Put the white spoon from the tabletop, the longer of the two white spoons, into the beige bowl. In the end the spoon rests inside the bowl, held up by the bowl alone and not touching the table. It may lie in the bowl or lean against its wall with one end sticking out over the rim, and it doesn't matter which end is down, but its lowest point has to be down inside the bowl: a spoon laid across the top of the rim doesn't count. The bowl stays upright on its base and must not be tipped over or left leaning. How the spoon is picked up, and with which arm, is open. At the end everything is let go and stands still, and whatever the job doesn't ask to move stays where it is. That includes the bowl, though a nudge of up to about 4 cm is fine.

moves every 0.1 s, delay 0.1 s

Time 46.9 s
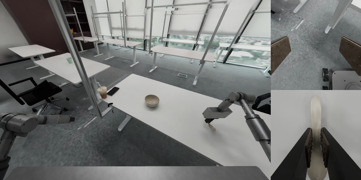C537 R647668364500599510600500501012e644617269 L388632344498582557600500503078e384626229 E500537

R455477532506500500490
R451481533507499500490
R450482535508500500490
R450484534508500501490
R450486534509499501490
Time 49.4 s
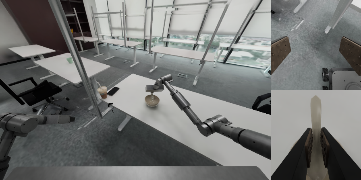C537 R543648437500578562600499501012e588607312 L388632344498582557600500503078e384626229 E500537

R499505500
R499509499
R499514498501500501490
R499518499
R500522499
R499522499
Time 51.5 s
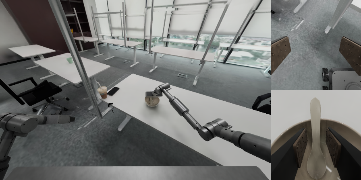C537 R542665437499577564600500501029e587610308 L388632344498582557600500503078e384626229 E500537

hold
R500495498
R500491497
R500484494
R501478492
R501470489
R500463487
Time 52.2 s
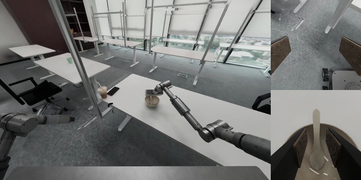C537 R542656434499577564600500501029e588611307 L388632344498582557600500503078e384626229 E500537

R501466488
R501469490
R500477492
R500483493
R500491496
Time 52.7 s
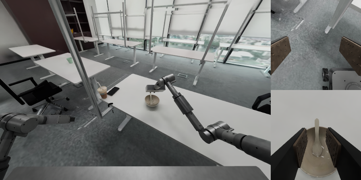C537 R542640428499577564600500502029e589612306 L388632344498582557600500503078e384626229 E500537

R500498500
hold
hold
hold
hold
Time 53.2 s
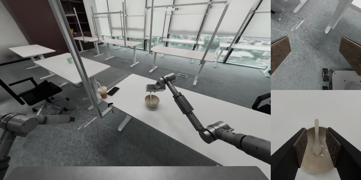C537 R542639427499577564600500502029e589612306 L388632344498582557600500503078e384626229 E500537

hold
hold
hold
hold
hold
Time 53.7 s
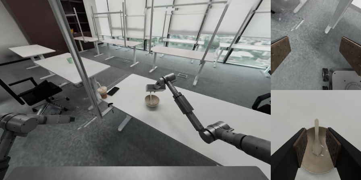C537 R542639427499577564600500502029e589612306 L388632344498582557600500503078e384626229 E500537

hold
hold
hold
hold
hold
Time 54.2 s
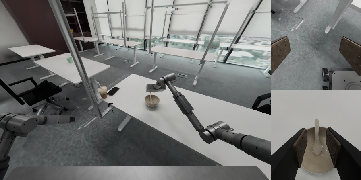C537 R542639427499577564600500502029e589612306 L388632344498582557600500503078e384626229 E500537

done
